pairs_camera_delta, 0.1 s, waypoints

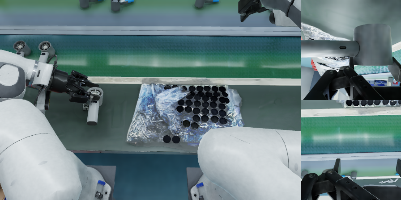R 278 -206 523, 0 11 99, -100 -5 0, 88. L -199 -29 758, 79 25 56, -25 -71 66, 58. Camera 717, -1 -56 -83

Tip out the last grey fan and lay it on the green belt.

L: position x=-24 y=+1 z=+2 rotation rx=-14.1 ry=-6.2 rz=-1.2 grip=-40
